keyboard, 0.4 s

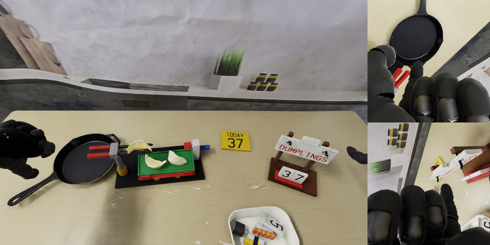R 431 373 269, 23 80 55, 92 1 -40, 55, tips -58 -129 188, -39 -197 192, -26 -129 97, -21 -133 86, 2 -125 79. L -345 393 250, -8 100 -1, 0 0 100, 33, tips -39 128 201, -18 166 196, -20 121 110, -9 124 99, -1 121 84. Camera 615, -1 72 70, 100 1 0

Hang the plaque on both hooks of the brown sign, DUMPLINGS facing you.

esc
